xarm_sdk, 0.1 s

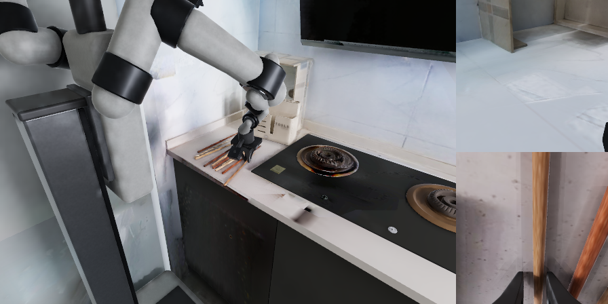R 430 -77 13, 15 3 -99, -26 97 -1, 14. L 401 156 502, 79 2 -61, -61 1 -79, 89. Camera -265 -654 557, 62 61 -49, 70 -72 -1
right.set_servo_cartesian([430.0, -77.0, 13.1, -179.3, 8.8, -165.0])
right.set_gripper_position(128)
left.set_servo_cartesian([400.9, 155.6, 501.7, -127.6, 1.2, -89.5])
left.set_gripper_position(841)

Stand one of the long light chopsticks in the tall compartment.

right.set_servo_cartesian([430.3, -76.8, 13.0, -179.3, 8.9, -164.8])
right.set_gripper_position(0)
